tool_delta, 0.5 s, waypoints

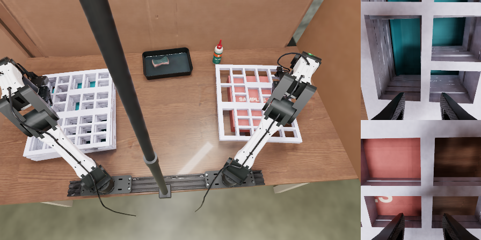R 445 785 530, -2 100 5, 100 2 -4, 38. L -599 751 480, -2 100 8, 99 1 13, 35. Camera 873, -1 88 47, 100 1 0

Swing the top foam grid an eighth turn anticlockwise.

R504503478498502500501 L494504524498497501499
